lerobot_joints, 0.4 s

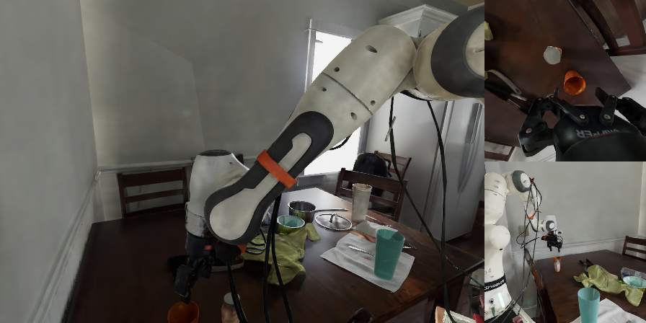R joints 22 22 -1 -120 2 150 4, 580 222 157, 12 5 -99, -28 96 1, 88. Camera 200 552 586, 59 -78 -21, -79 -61 3
{"j1.pos": 21.5, "j2.pos": 21.6, "j3.pos": -0.7, "j4.pos": -119.6, "j5.pos": 1.6, "j6.pos": 149.8, "j7.pos": 4.2, "grip.pos": 100}

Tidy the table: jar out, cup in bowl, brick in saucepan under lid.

{"j1.pos": 23.3, "j2.pos": 25.0, "j3.pos": -1.6, "j4.pos": -115.5, "j5.pos": 0.0, "j6.pos": 149.5, "j7.pos": 6.6, "grip.pos": 100}
